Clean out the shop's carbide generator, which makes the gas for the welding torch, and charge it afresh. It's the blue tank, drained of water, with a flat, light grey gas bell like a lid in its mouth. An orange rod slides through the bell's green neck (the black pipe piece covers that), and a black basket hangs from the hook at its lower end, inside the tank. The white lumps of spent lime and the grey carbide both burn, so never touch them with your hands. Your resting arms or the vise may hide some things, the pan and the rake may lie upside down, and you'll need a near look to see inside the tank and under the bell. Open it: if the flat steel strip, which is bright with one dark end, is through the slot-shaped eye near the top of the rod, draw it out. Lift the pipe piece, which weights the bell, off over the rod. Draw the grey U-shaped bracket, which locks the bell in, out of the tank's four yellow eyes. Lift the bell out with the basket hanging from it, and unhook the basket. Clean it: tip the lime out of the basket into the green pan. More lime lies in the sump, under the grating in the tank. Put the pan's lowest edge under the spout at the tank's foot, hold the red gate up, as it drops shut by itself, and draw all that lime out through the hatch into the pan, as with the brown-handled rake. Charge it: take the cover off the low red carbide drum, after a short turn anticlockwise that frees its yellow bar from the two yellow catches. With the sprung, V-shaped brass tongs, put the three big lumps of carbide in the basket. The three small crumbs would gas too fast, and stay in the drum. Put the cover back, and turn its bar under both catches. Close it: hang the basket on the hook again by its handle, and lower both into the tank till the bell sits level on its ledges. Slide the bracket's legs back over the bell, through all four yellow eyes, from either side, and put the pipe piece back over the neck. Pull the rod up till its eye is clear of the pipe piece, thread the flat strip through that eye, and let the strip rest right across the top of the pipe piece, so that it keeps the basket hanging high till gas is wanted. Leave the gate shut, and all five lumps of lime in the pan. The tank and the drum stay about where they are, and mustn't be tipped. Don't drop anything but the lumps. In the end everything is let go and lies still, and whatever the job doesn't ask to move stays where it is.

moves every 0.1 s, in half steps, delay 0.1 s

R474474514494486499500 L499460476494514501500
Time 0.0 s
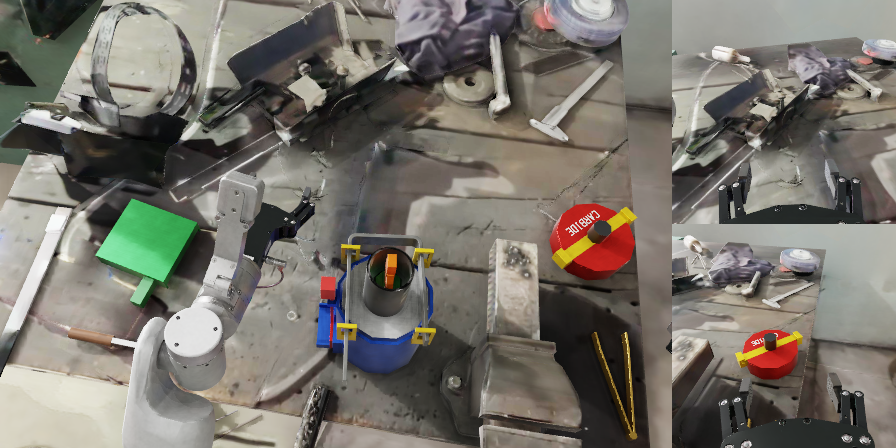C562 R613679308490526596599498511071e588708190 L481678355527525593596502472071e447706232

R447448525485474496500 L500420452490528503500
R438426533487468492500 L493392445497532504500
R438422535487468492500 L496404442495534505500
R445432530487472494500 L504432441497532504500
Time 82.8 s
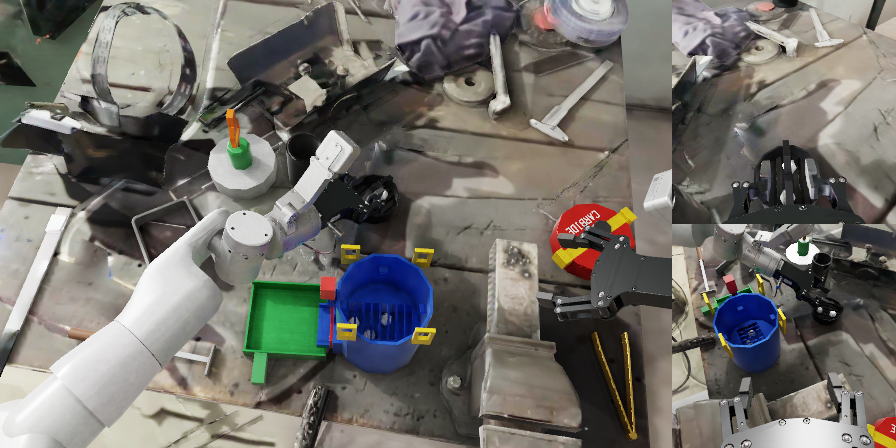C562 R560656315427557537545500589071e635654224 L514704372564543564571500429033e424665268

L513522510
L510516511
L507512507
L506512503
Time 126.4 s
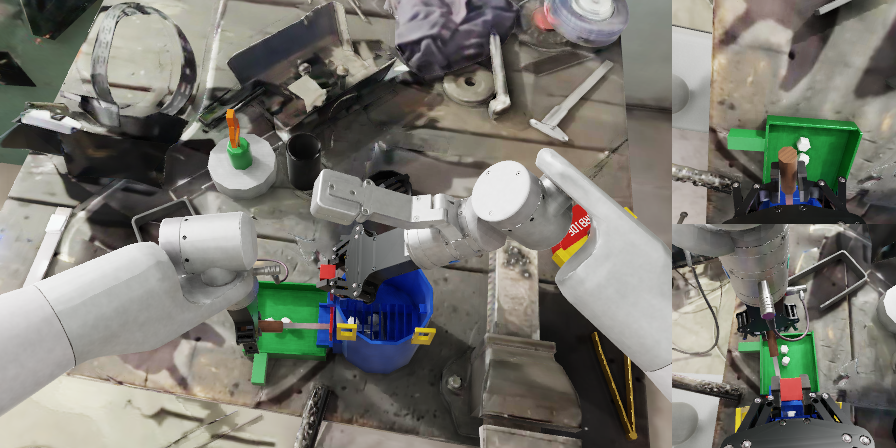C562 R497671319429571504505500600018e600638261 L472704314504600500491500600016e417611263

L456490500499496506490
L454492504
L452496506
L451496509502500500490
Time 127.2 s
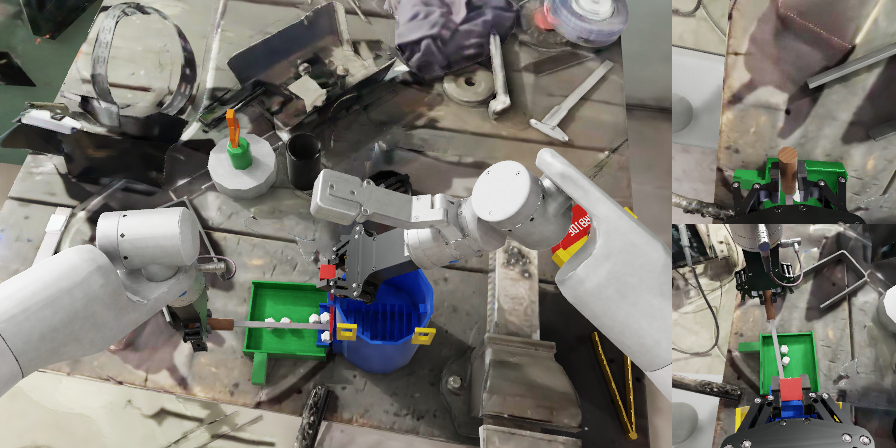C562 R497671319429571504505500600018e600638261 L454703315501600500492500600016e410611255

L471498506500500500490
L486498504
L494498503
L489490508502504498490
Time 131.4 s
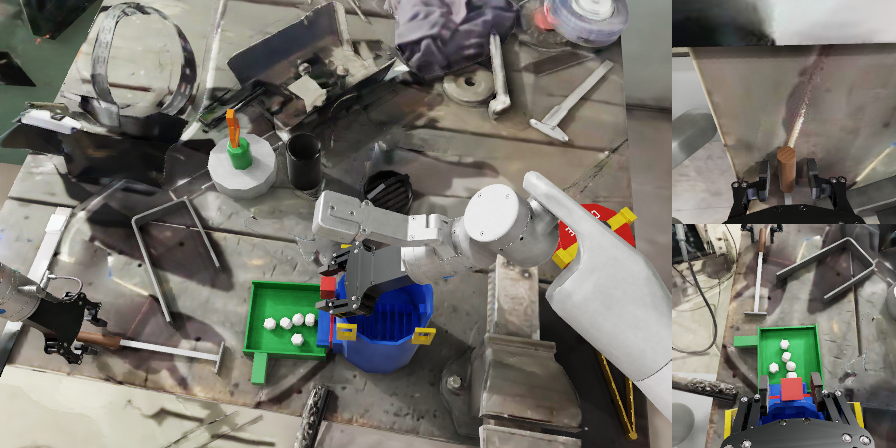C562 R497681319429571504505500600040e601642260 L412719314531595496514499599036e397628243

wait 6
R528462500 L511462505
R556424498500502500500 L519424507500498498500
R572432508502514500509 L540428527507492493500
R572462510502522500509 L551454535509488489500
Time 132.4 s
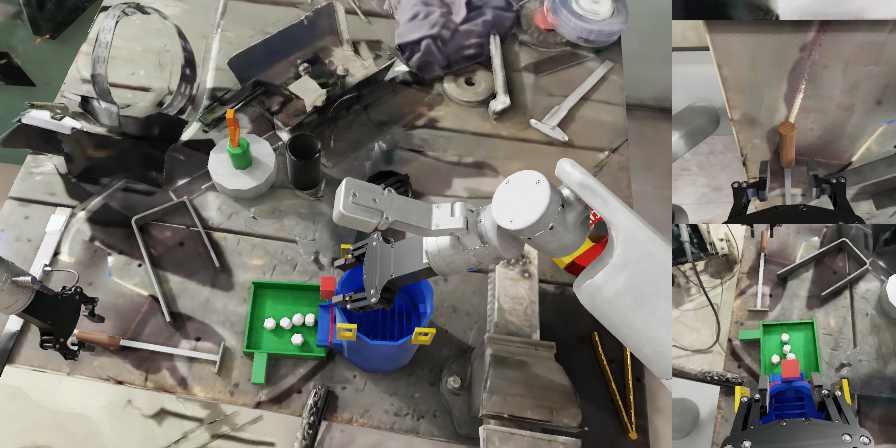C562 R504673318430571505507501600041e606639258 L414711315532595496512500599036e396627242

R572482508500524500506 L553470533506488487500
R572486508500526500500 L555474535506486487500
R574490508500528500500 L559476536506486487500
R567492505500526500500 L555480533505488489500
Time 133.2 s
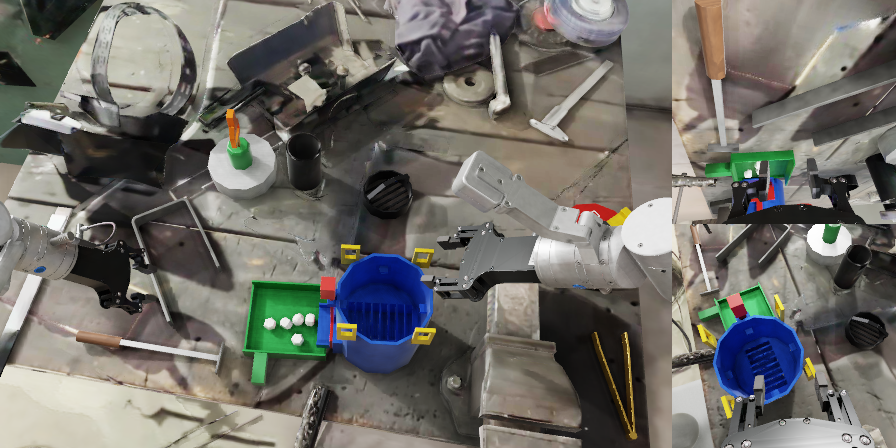C562 R533666322437572530543500590048e624642244 L436700329549587512490492599036e397627244

R570494509500528500500 L559480534506486487500
R566496507500526500500 L555482531507488489500
R562504508498524500500e526496466 L554482529505488489500
R560508512498526500500e524494469 L561480534504486485500
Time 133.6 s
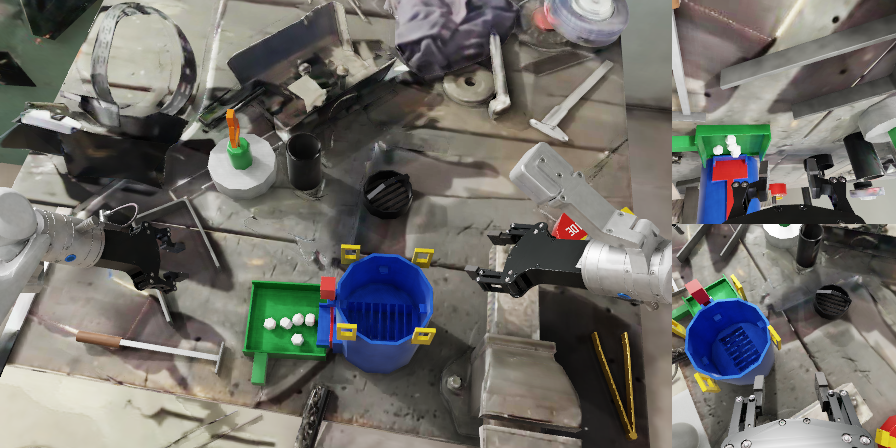C562 R546666324444572541559501581048e629644238 L447696336555581521478490597036e398627245

R561506516500526498500 L557482531504486487500
R558512514498528498500 L530492514478462485500
R563522518496532499500 L510498503452436476500
R544520514498522498500e512496482 L502500500463452483500
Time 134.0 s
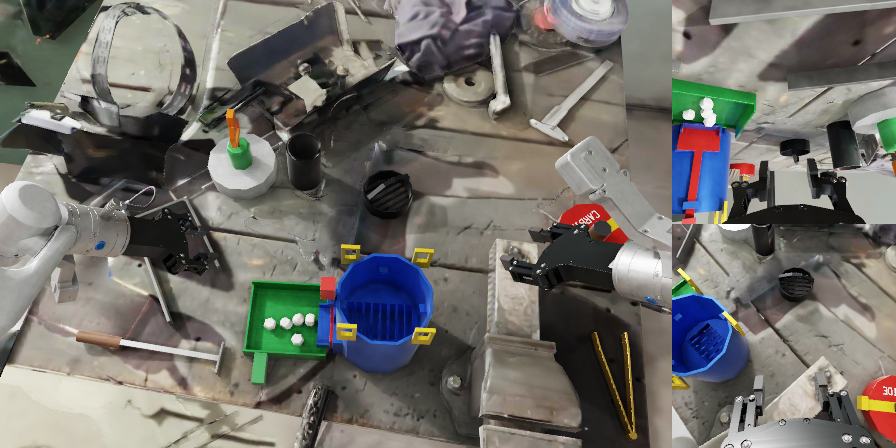C562 R558667327454573551575501567048e632645233 L455693340559576527454504589036e399627247

R545524516498522498500 L500502500462450485500
R552528523496530499500 L500500502448432477500
R539526519496524501500 L500502500461452483500
R535532519496522499500e505488493 L498502498462452485500
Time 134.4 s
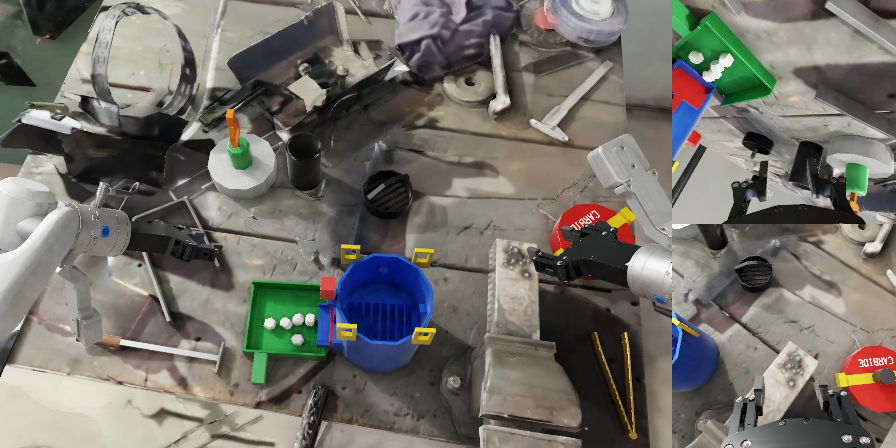C562 R568673331465575556586501551048e633646230 L455693340559576527426537556036e399628248

R544536526496528499500e505480495 L500500500449434479500
R543526520498524498500 L500502498461450483500
R539524523498524498500 L499504496455444482500
R548536526496530499500 L497504496446432477500
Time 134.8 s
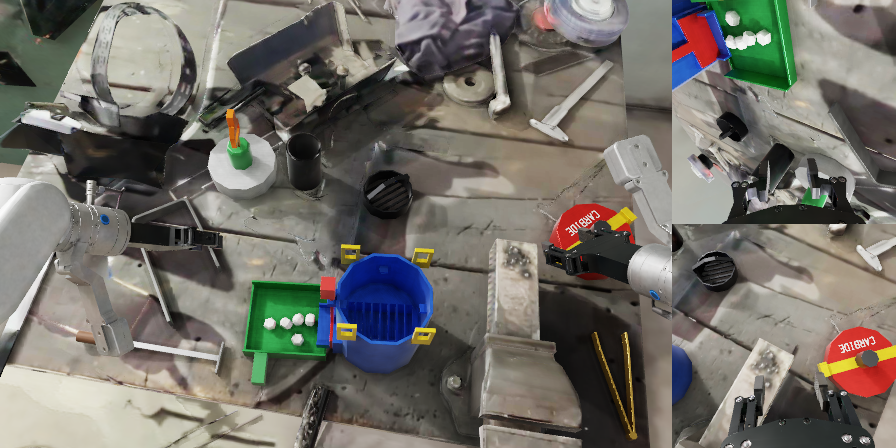C562 R576679335476577560593502535048e634644230 L456694340559576528419558512036e400628248

R533532520496522501500e497488506 L498500500455444482500
R533534520496522501500e497486508 L497500496447436479500
R548530528496530499500 L498500498442428476500
R537526523496524499500 L497500496455446484500e495510495
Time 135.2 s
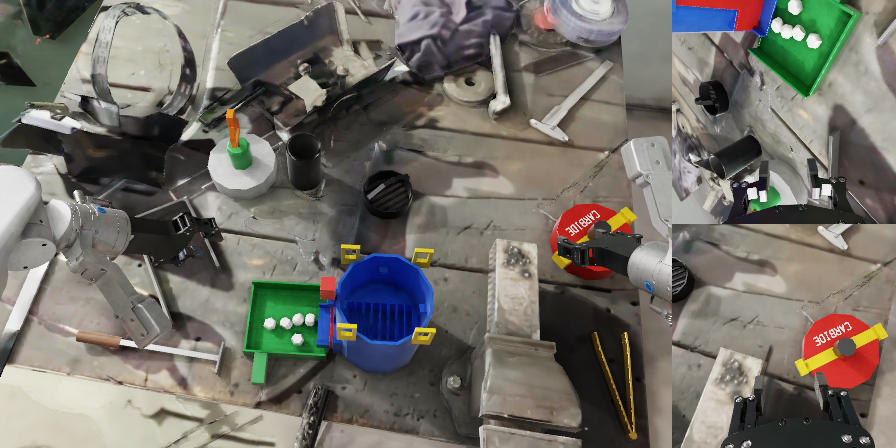C562 R585686339488579561599502517048e633644231 L455694341559576528436565459036e400625249

R533530522496524499500 L499502494455446482500e493520493
R544538526496530499500 L504500497448432475500
R533532520496522499500 L499504496461452483500
R533532520496522499500 L502500498463452483500
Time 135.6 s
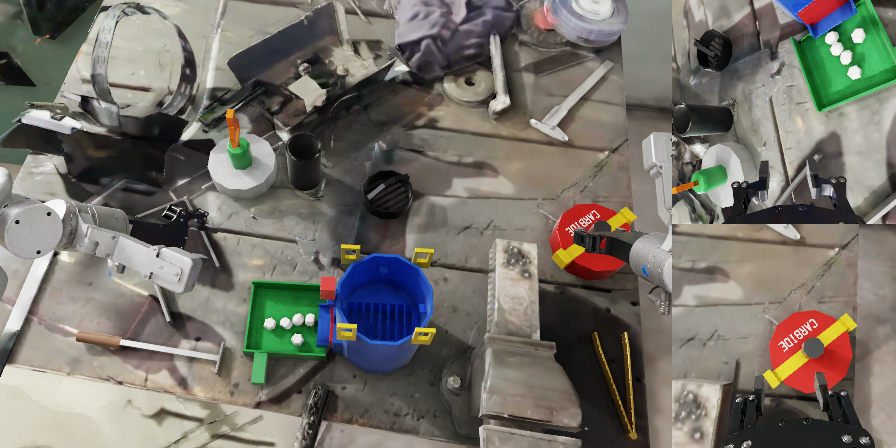C562 R594692344501580559600501498048e631645235 L455694341558576527473550417036e399627248

R544538526496530501500 L502500498448434477500
R533534520496524501500 L501500496461452483500
R509516509498508500500 L502500498459448481500e496512497
R499504504 L504498499444426473500
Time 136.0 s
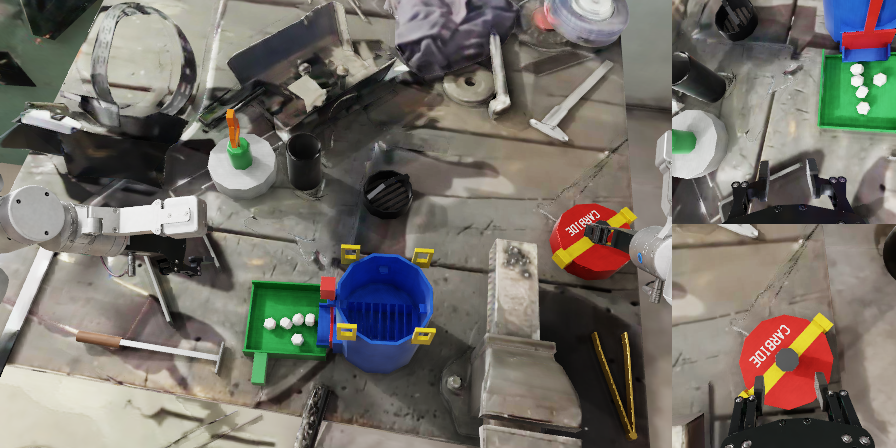C562 R601698348510582557598500482048e628647238 L455694340558577527516522404036e399627247

L506502511469438478522
L507504523501460490522
L509506525509466493515
L509506525509466493500
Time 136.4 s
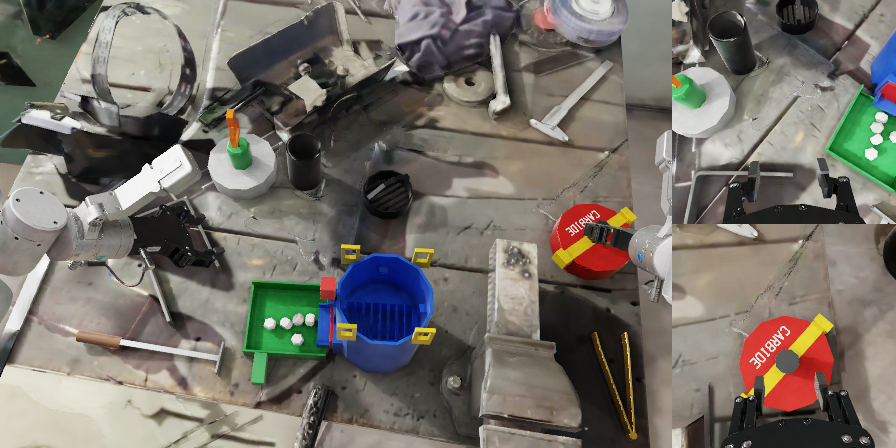C562 R601698348510582557598500482048e628647238 L455694345555573539556503417056e397630245

L509506525509466493500
L509506525509468493500
L509506525509468495500
L510506527509466495500
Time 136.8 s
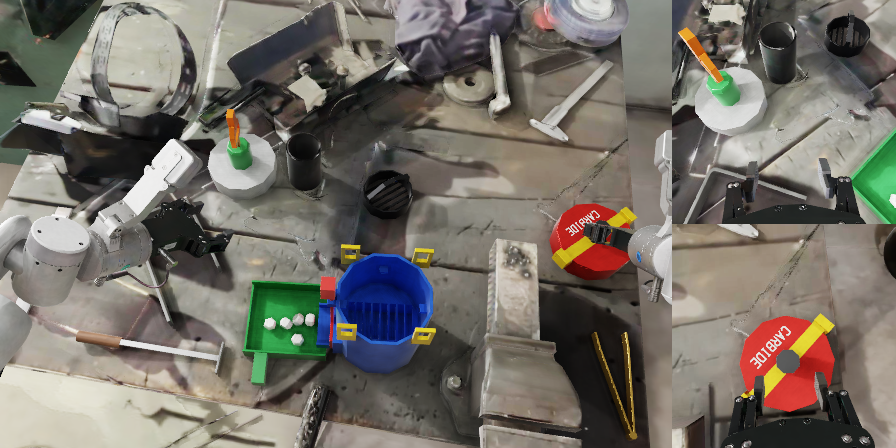C562 R601698348510582557598500482048e628647238 L456695351546567558576505435058e396632242

L514506526509466493500
L516506526509468493500
L516506526511468492500e509518521
L514506526511468492500e512520527
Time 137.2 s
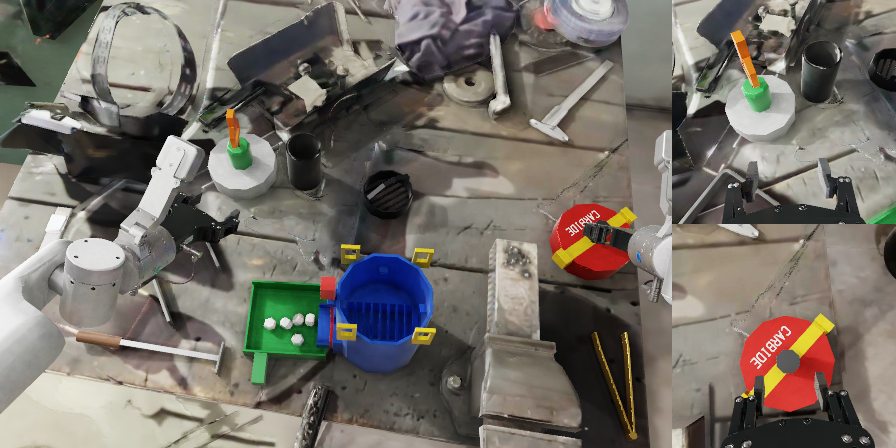C562 R601698348510582557598500482048e628647238 L456696358531560574591505458058e397634244

L513510510503482496500
L515506510504486497500
L511500519507480495500
L514504516505482495500
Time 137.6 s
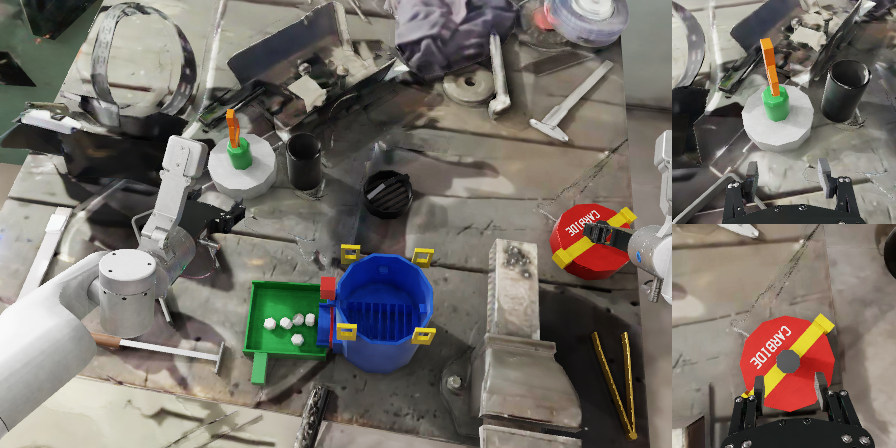C562 R601698348510582557598500482048e628647238 L457697362519555581597503475058e399636248

L511504509502490498500
L511502509504492497500
L508500511506488497500
L508502511504486497500
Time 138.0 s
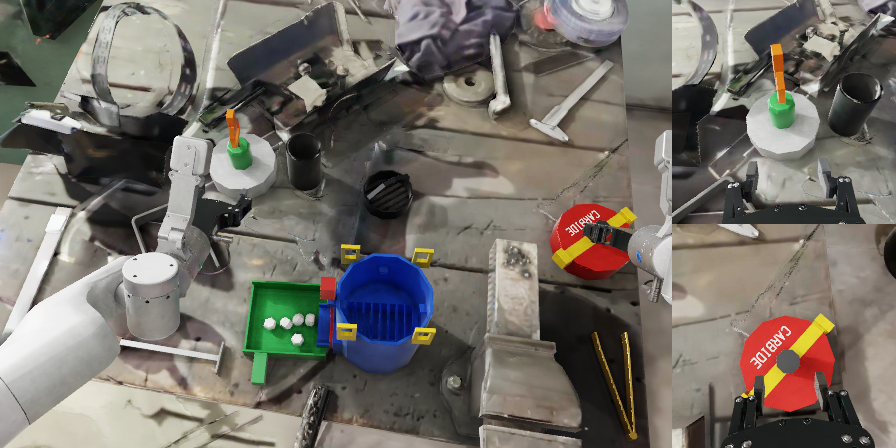C562 R601698348510582557598500482048e628647238 L458697364512553584599502485058e401637252

L510502513504486497500
L510500513504488497500
L509500507
L506498501
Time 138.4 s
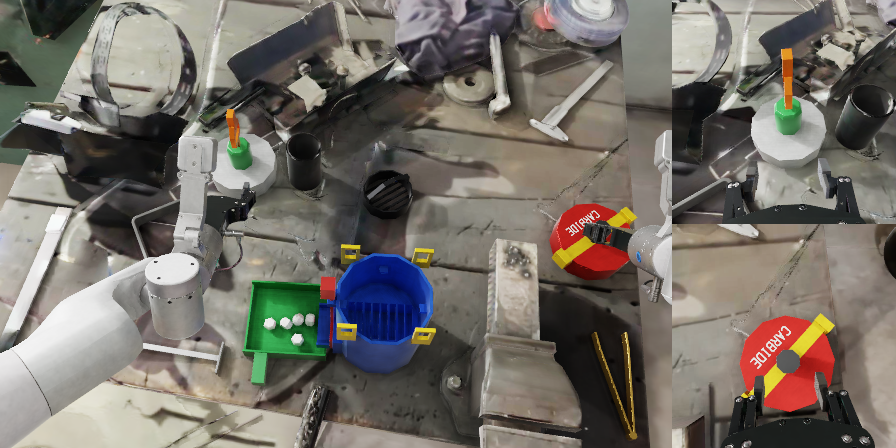C562 R601698348510582557598500482048e628647238 L459698367504551586600500495058e404638256

L504498499
L504498501
L504498501
L504498499
L504498499
L504498501
L504498501
L504498499
L504498499
L504498501
L504498501
L504498499
L504498499
L504498499
L504498499
L504498499
L504500501
L502500502
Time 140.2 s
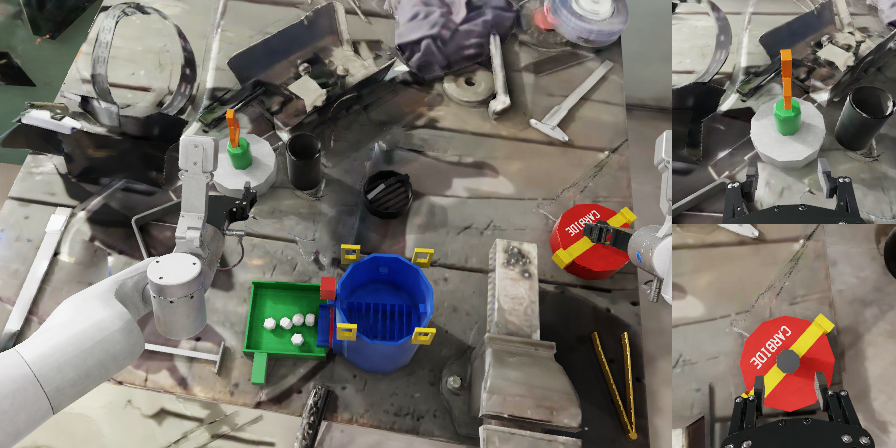C562 R601698348510582557598500482048e628647239 L459698367504550586600500495058e404638256

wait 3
R502516512
R503530520
R503534520
R502526516
R502520514
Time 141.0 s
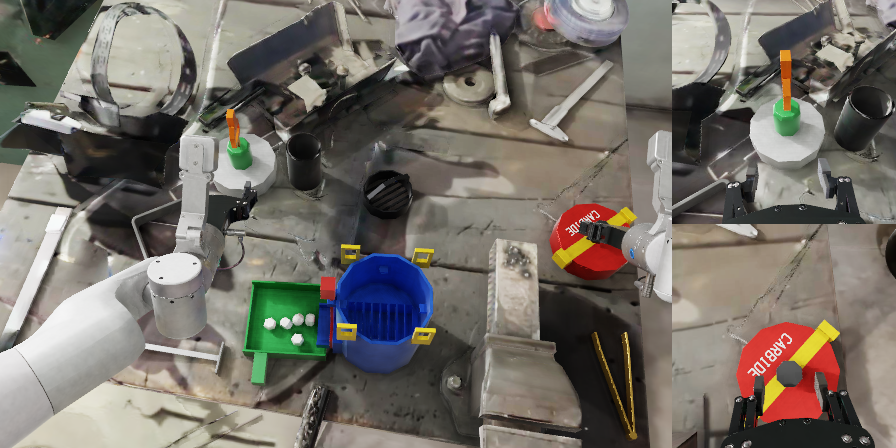C562 R602703352510582557598500482048e626648241 L459698367504550586600500495058e404638256

R501518510
R501516506
R501514504
R501512504
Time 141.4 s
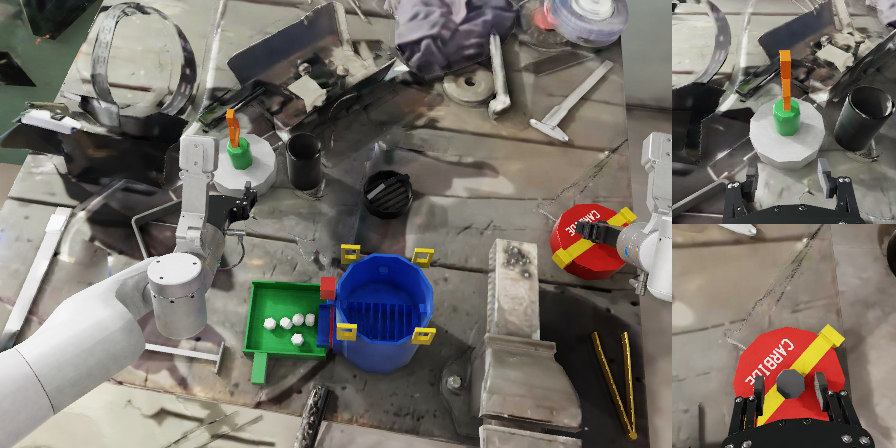C562 R602707353510582557598500482048e624649242 L459698367504550586600500495058e404638256

R501512506
R501514506
R500508502
hold
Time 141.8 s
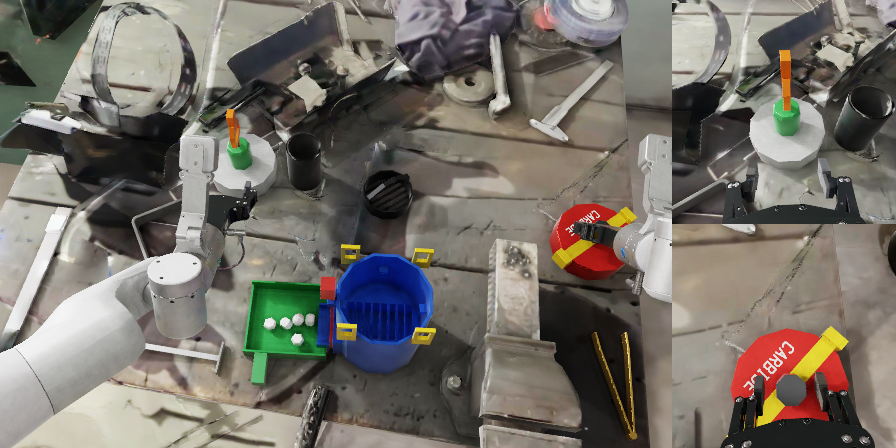C562 R602709354510582557598500482048e624650243 L459698367504550586600500495058e404638256

R500500500500502500460
R500500500500502500460
R500500500500500500464
R500498500500500500475
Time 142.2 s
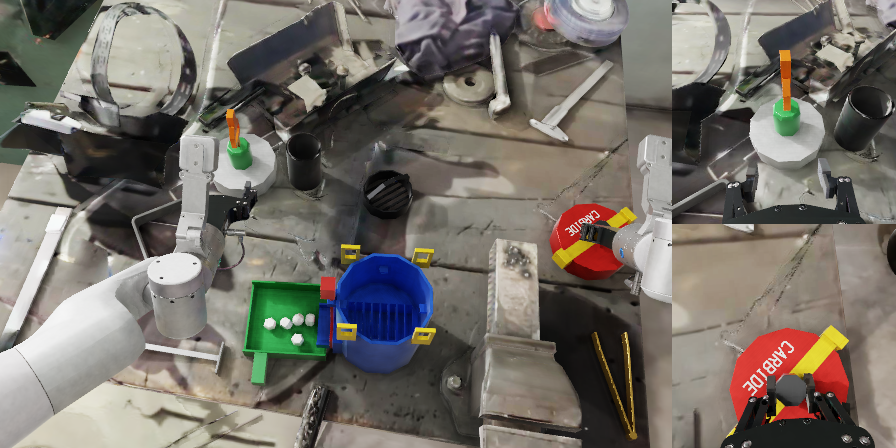C562 R602709354511582556598500482026e624650243 L459698367504550586600500495058e404638256

R500498500500500500475
R500498500500500500475
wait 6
R500500500500490500490
R500500500500482500490
R502498500500478500490
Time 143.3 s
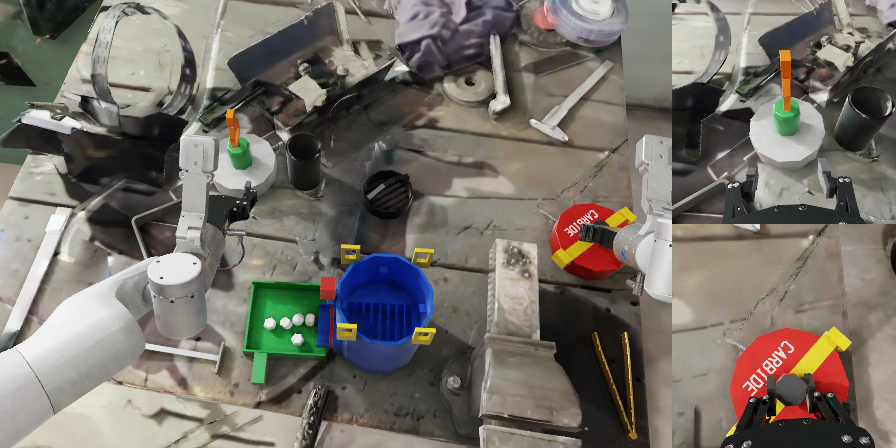C562 R602709354508582557599500487026e624650242 L459698367504550586600500495058e404638256

R500498500500474500490
R502498500500474500490
R502498500500476500490
R502498500500476500490
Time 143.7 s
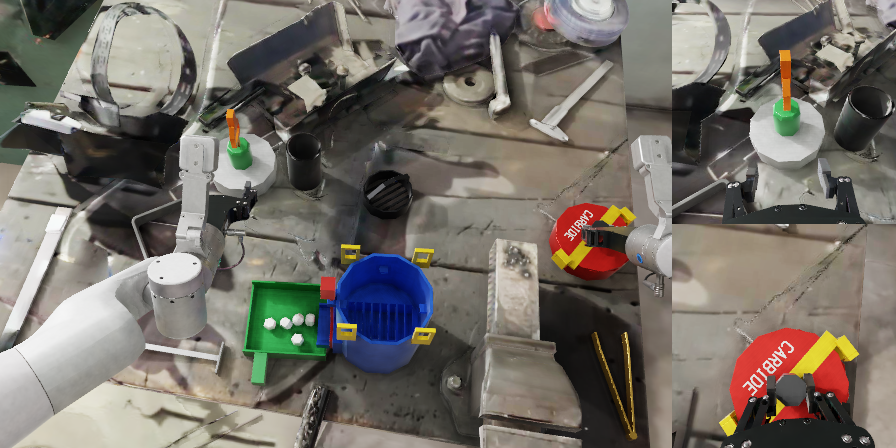C562 R601709354497582557600500505026e626648241 L459698367504550586600500495058e404638256

R502498500500474500490
R502498500500474500490
R502498500500474500490
R502498502500486500490
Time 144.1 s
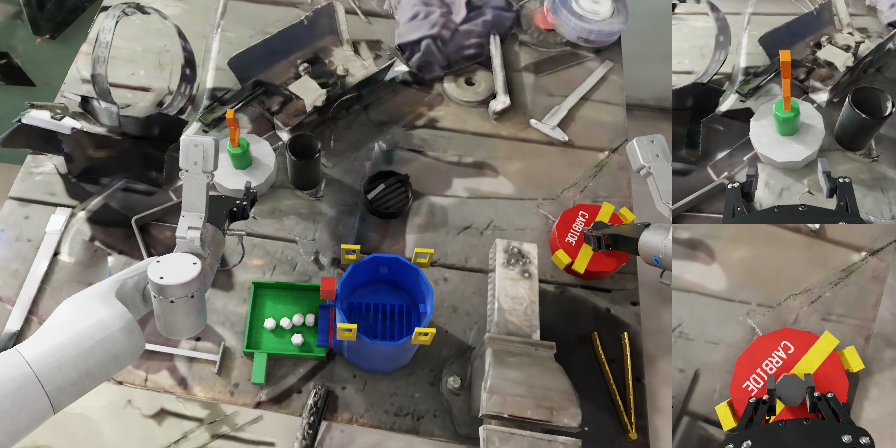C562 R601709354486582555597500525026e627645240 L459698367504550586600500495058e404638256

R502498502
hold
hold
R500472502
R500444502
